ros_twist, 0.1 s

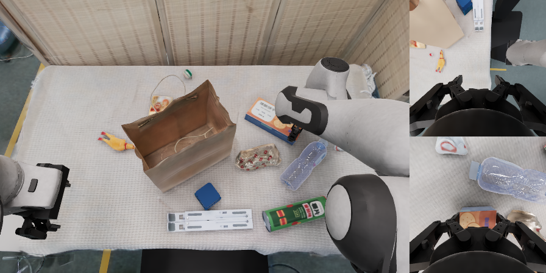R 605 -326 35, -11 -1 -99, -86 50 9, 85. L 280 320 291, -4 -1 -100, -100 -2 4, 85. Camera 216 -14 871, 39 2 -92, 4 -100 -1

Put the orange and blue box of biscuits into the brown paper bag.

right_twist: {linear: {x: 0.001, y: -0.009, z: 0.003}, angular: {x: 0.00, y: 0.00, z: 0.00}}
right_gripper: {position: 0.085}
left_twist: {linear: {x: 0.000, y: 0.000, z: 0.000}, angular: {x: 0.00, y: 0.00, z: 0.00}}
left_gripper: {position: 0.085}
